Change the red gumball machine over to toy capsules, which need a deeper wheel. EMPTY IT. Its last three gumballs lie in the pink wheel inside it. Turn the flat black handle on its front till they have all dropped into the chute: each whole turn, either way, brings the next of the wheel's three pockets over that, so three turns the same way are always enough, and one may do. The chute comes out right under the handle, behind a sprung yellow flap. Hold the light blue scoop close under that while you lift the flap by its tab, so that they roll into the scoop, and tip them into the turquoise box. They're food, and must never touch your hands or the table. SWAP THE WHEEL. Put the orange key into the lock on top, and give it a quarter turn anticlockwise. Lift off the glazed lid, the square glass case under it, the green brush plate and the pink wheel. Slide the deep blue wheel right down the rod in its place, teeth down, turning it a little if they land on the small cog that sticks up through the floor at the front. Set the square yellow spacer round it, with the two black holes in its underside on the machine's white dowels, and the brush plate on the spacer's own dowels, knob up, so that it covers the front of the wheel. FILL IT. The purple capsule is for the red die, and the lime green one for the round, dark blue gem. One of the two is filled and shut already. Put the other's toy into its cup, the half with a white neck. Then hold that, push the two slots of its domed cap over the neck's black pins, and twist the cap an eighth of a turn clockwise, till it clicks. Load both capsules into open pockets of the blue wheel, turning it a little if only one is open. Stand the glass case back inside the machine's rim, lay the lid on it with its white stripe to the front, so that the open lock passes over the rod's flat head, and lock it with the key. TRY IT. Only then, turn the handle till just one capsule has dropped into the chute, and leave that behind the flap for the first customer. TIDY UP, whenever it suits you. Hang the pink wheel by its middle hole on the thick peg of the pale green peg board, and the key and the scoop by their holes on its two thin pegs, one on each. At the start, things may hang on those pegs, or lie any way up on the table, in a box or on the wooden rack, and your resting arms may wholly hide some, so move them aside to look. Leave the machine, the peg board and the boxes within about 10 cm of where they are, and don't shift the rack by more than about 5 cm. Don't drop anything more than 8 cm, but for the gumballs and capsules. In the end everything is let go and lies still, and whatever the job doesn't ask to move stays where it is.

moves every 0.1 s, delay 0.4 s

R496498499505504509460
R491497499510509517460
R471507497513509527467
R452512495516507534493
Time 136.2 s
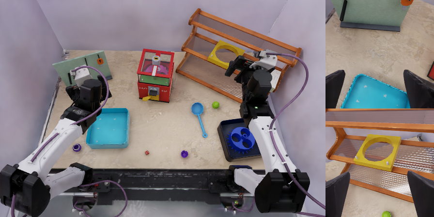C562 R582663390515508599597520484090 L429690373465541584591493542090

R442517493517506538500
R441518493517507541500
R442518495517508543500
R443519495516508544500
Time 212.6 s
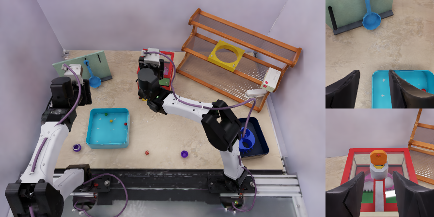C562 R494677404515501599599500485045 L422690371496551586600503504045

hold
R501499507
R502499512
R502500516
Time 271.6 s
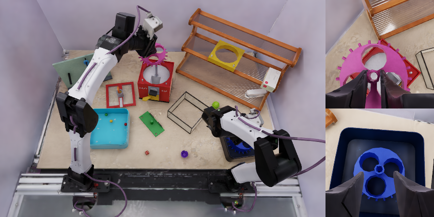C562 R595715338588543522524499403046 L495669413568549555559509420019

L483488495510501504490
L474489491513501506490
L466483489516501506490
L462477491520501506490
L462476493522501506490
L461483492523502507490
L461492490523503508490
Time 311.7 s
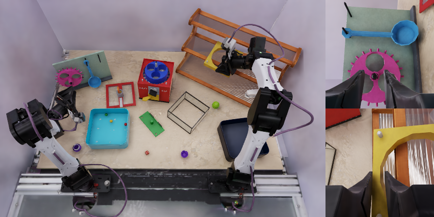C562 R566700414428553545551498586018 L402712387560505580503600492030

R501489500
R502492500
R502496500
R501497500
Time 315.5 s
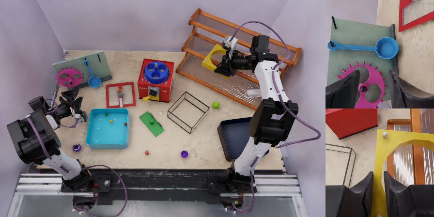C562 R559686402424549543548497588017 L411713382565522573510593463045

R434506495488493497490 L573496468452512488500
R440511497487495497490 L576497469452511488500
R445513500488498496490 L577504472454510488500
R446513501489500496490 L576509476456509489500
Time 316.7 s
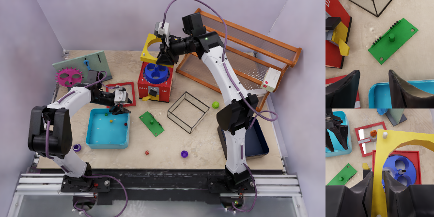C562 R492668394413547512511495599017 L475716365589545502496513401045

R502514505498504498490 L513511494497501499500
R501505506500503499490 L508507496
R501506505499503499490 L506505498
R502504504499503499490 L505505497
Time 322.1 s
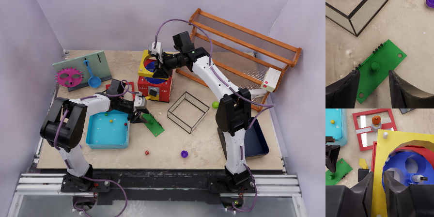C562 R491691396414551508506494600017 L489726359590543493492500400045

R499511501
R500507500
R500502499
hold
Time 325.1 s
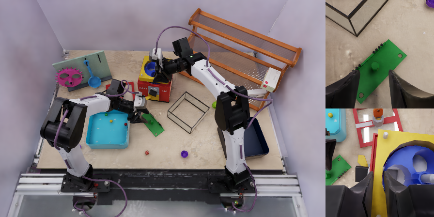C562 R491700396414551506504496600016 L489726359590543493492500400045

R501497501
R501497500
R501497500
R500497500
R500497499
hold
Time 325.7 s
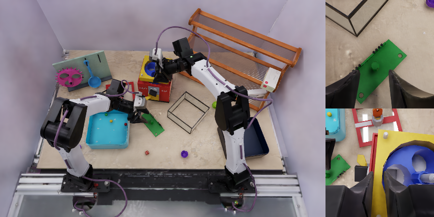C562 R492700396415552506505495600016 L489726359590543493492500400045

hold
hold
hold
hold
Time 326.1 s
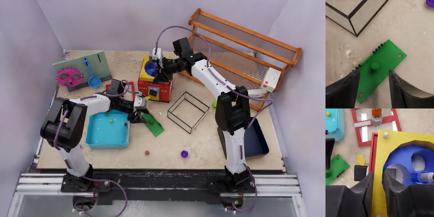C562 R492700396415552507505495600016 L489726359590543493492500400045

hold
R499502499
R499503499
R499503499
R499503500
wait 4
R499502501
R499504501
R499504501
R499503500
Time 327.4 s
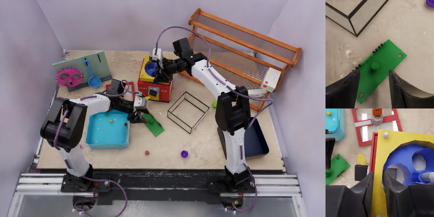C562 R492700396415552507505495600016 L489726359590543493492500400045

hold
hold
hold
hold
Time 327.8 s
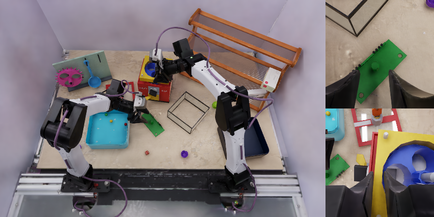C562 R492701396415552507505494600016 L489726359590543493492500400045

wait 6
R500501500500500501514
R500502500500500501510
R500501500500500500509
hold
R499498499
R500498500
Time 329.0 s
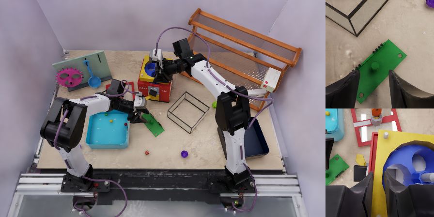C562 R492701397415552507505494600022 L489726359590543493492500400045

R507494493496499499500 L495504499
R513491487494498498500 L490507499500501500500
R520471493497499499500 L488509499
R525450500501500501500 L487510501499500500500
R535459491499508497500 L490506502
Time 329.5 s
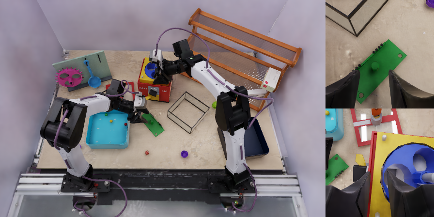C562 R492702396415552507505494600026 L489726359590543493492500400045

R541475480497515493500 L494502501
R545507453488523485500 L497500500
R545531440481530479500 L498499500
R543547436477536475500 L498499500
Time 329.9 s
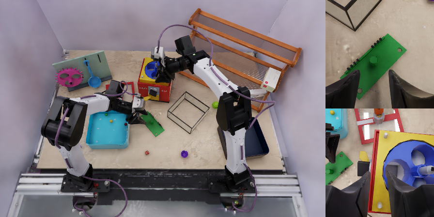C562 R495695396415552507506496600026 L486728359590544492491500400045

R539552435475540473500
R536553437475542471500
R537552437475545470500
R537553435474546469500
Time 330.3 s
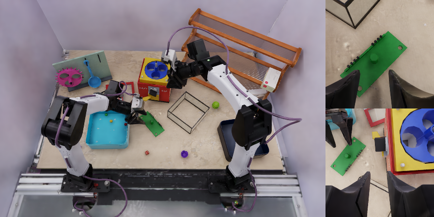C562 R508693381424563516524503597026 L486729359590544492491500400045

R537555431474547468500
R535554432475544468500
R533552433476542468500
R531545444479535471500
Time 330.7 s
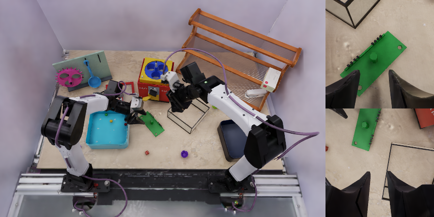C562 R516707355452585520559515579026 L485729359590543492491500400045

R529541452482529473500
R526534467486521477500
R523529476490514480500
R520520486494508484500
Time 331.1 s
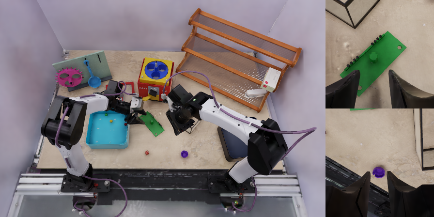C562 R521719334479597510585513552026 L485729359590543492491500400045

R518515492496505487500
R517513494497503489500
R518513495497502489500
R518513494497502489500
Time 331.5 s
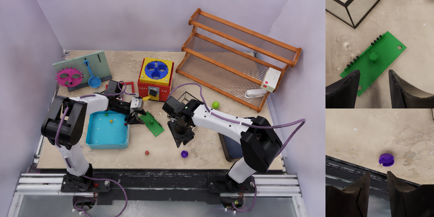C562 R523725327491600502593508537026 L485729359590543492491500400045

R517512495497501489500
R515511495497501490500
R511506497498501493500
R507502498499500496500
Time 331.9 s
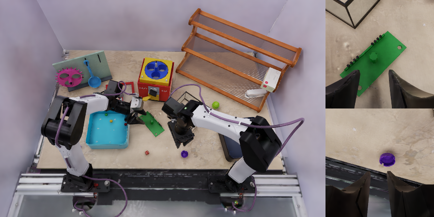C562 R524726327492600502593507536026 L485729359590543492491500400045

R503500499
hold
hold
hold
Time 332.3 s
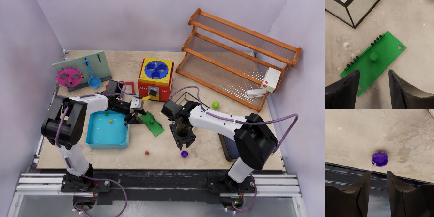C562 R527728326500600500594500534026 L485729359590543492491500400045

hold
R499499500500500501526 L507506500500500500493
R499499500500500501526 L513511500500500500493
R499500500500500501519 L517515500501500500495
L518515499
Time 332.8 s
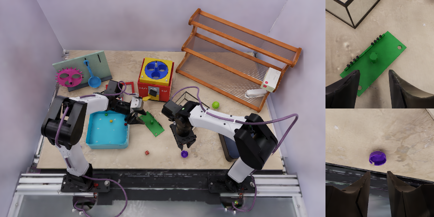C562 R528728325502600499594499534026 L485729359590543492491500400045

L518512499
L515509501
L512509503
R498499500 L511510502
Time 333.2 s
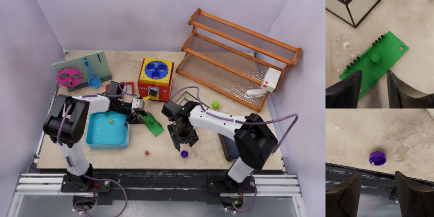C562 R528728325502600499594499534052 L488732359590542491491498400039

R498499500 L510510502
R498499501 L511510500
R498499501 L509508501
R498499501 L507507500
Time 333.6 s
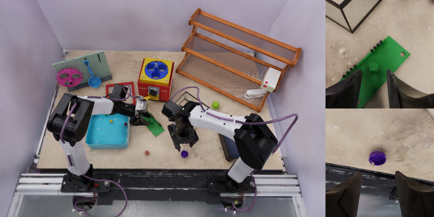C562 R528728325502600499594499534052 L491734359591541491491499400039

R498499501 L505505501
R498499501 L504504501
R499499501 L504504500
R498499501 L503504500
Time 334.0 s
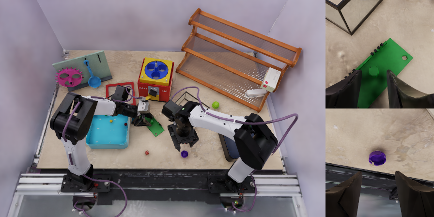C562 R528729325502600499594499534052 L493736359591541491491499400039

L503504499
L501503500
hold
hold
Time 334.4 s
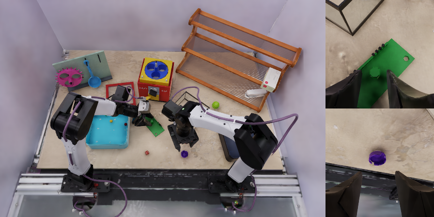C562 R528729325502600499594499534052 L493736359591542492491500400039

hold
hold
hold
L500500499499500499462
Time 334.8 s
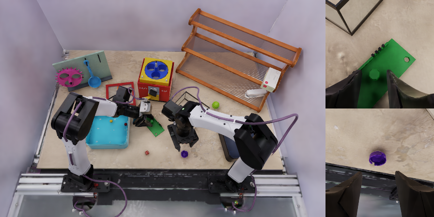C562 R528729325501600499594499534052 L494737359590543493492500400039

L500500499499500499462
L500500499499500499476
L500500499500500500487
L500500499500500500487
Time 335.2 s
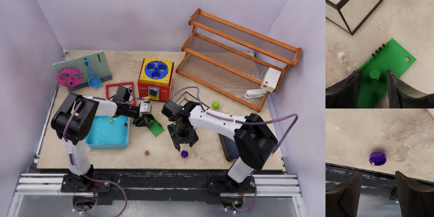C562 R528729325501600499594499534052 L494737359590543493492501400032

L500500499500500500487
R508494508503503500500 L498496495497500501490
R518489514506506501500 L496492490494500502490
R533478528511513503500 L495478508496489505490
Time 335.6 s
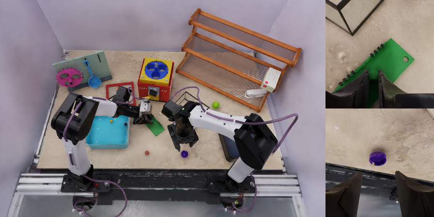C562 R528729325501600499594499534052 L494737360590543493492500400015

R549469538514520505500 L495464526497478508490
R560467544516524504500 L496451523498464510490
R564468543515524503500 L497441513499455511490
R563470541514523503500 L502428511501457505490
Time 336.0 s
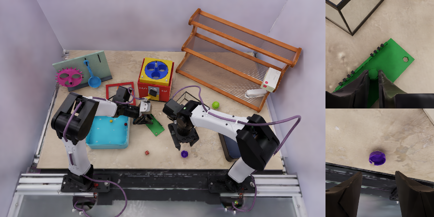C562 R529726327499600502595501532052 L494736359590543493493499400015

R562470541514523503500 L504418520503460499490
R559466545515523504500 L502420545504466495490
R555460550518523506500 L501424560503471495490
R553458551519523507500 L502428572504477495490
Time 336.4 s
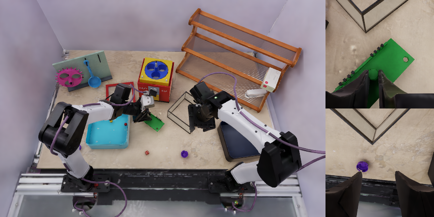C562 R546712344491597524600509501052 L494723359583553518524496403015

R553459551519523507500 L501436576503482496490
R546464545517519505500 L497449579502486497490
R539468541515516504500 L496455578502489498490
R527480531510511503500 L497461567505492497490
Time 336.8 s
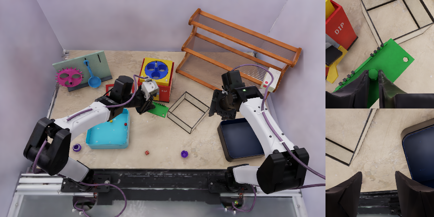C562 R566702357496592540595516473052 L497701372578548541547498412015

R519489524507508502500 L499463555508494496490
R511495517504505502500 L498481533507496497490
R506497513503503501500 L497494519505497497490
R505497512503502501500 L496499511504498498490
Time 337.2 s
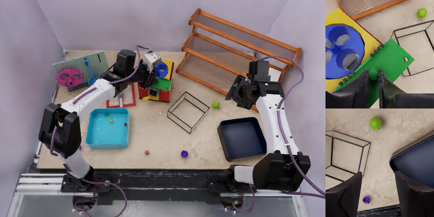C562 R579692367502585553588524458052 L498690396574546550557498418015

R504498511503502501500 L495499509504498498490
R505498511503502501500 L495495509504498498490
R505498511503502500500 L496490510505498498490
R504498510 L496486511505498497490
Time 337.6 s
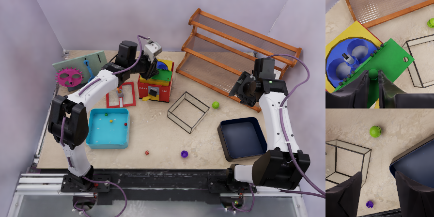C562 R581691369503584554586525456052 L499691401573545551558498418015

R502498508 L496485511506498497490
R501498504 L496485511505498497490
R501499502 L497486510505498497490
L497487509505498498490
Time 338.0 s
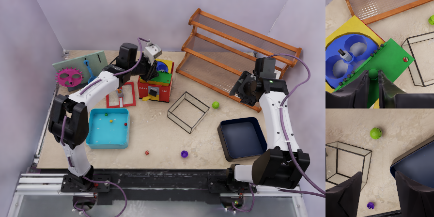C562 R582691370503583555585527455052 L499693401573547550558497418015

L499489506504499498490
L500491503503499499490
L500493502
L500495501
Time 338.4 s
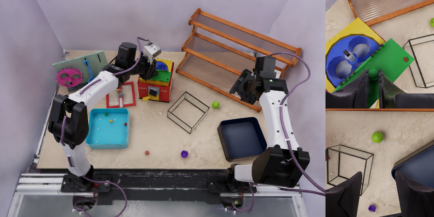C562 R582690372503582557585527456052 L498692403573544552559498419015

L499495500
L499495500
L499496500
L499496500
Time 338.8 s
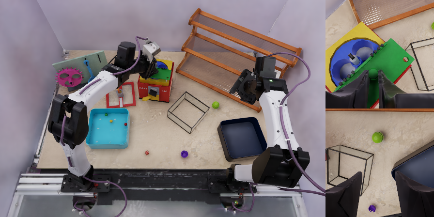C562 R582690372503582557585527456052 L498691403573543553559499419015

L499496500
L500496500
L500496500
L500496500
L500496499
L501496499
L501496499
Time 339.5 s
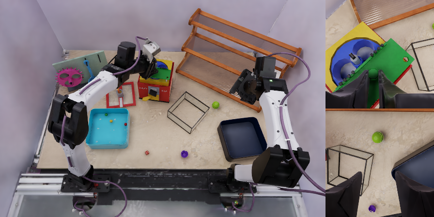C562 R582690372503582557585527456052 L498691404572543554560500420015

L500496499
L501496499
L501497499
L501498500
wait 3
L500502499
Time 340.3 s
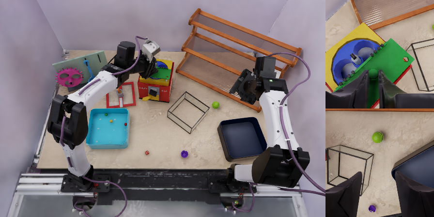C562 R582690372503582557585527456052 L497690404573542554560500420015

L500503499
L500505499
L500508499
L499511500498500501490
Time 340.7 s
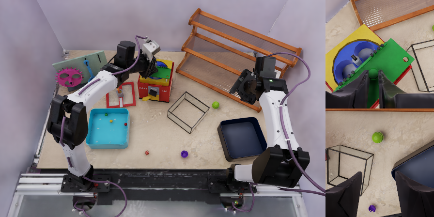C562 R582691372503583556585527456052 L498689404573542555560500420015

L499514500
L499516500
L498519500
L498522500
L498524500497500501490
L498524500497500501490
L498522500497500501490
L498522500497500501490
L498522500497500501490
L498522500497500501490
L498522500497500501490
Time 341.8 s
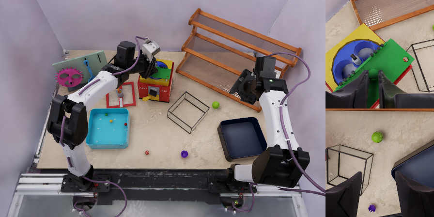C562 R582691372503583556585527455052 L498690404573542555560501420015

L498520500497500501490
L499515501
L499510502
L499506502
L500503500
hold
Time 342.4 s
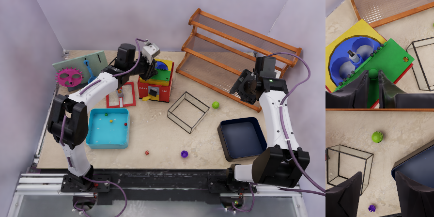C562 R582691372503583556585527455052 L497694403572543554560500420015

hold
L500504499
L500507499501500500490
L500507498
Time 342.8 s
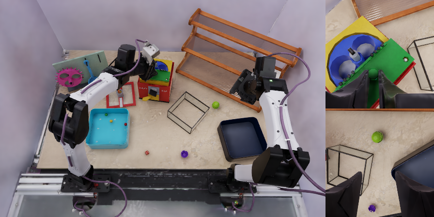C562 R582691372503583556585527455052 L497695404572543554560499420015

L500504499
hold
hold
hold
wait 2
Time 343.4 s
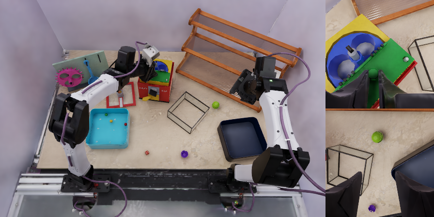C562 R582691372503583556585527455052 L497697404572543554560499420015

L500500500
hold
hold
hold
L500500500500500500535
L500500500500500500535
L500500500500500500531
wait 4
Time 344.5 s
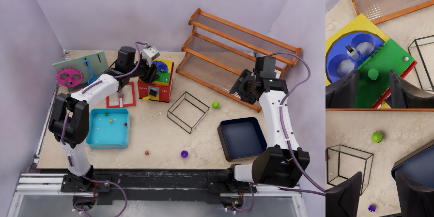C562 R582691372503583556585527455052 L497697404572543554560499420048

R494506491496498499500 L495496494499501500500
R488513483493497498500 L490493488497501501500
R472525469488493497500 L483484484498501501500
R459535458484489497500 L476472481
R450543447480488497500 L477466483502501499500
R449544444480488497500 L482466486504501498500
R449543445480489497500 L491478488503502499500
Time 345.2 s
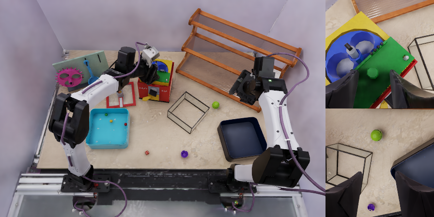C562 R580691370503584554586525456052 L496698403572544554560499420048

R450543445480489497500 L496490490
R451543445480489497500 L498495492
R451545445479489496500 L498495492
R454548445478489495500 L498495492
